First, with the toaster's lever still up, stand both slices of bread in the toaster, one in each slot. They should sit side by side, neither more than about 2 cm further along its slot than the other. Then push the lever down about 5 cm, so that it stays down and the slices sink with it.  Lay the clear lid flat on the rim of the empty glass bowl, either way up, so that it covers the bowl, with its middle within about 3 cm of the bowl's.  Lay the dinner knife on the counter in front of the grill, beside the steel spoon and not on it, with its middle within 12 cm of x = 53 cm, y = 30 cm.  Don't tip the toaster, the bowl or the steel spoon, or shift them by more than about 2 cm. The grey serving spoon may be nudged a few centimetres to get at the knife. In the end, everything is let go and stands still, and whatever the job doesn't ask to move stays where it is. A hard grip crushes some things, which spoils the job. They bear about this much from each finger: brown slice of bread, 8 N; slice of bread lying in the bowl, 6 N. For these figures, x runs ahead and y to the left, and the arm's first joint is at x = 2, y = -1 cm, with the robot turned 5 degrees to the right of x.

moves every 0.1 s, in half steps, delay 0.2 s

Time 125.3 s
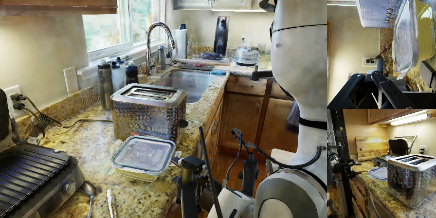C524 R505596366439505579504600497060e568480348

hold
hold
hold
hold
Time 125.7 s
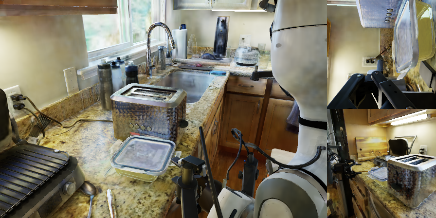C524 R505596367439505579504600497060e568480348

hold
hold
hold
hold
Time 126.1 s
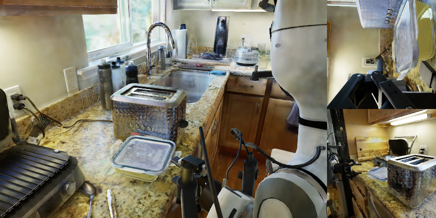C524 R506596367439505579504600497060e568480348

hold
hold
hold
hold
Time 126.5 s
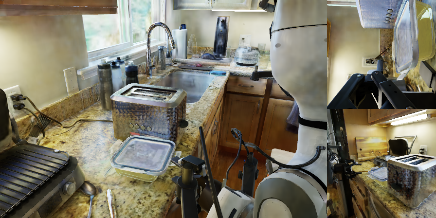C524 R506596367439505579504600497060e568480348

done
